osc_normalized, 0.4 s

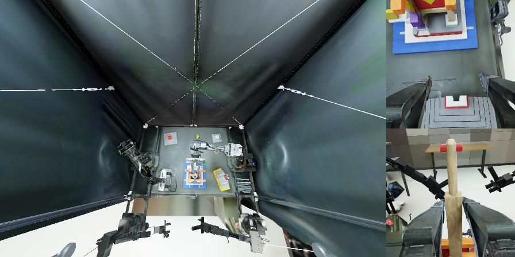R -130 -15 323, -100 1 3, 1 100 -1, 21. L -176 187 182, 1 -63 -78, -100 3 -3, 64. Camera -180 15 1234, 43 -1 -90, 1 -100 1

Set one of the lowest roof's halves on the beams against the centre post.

[0.000, 0.000, 0.000, 0.003, -0.004, -0.001, 0.78, -0.029, 0.203, -0.209, 0.037, 0.039, -0.007, -1.00]
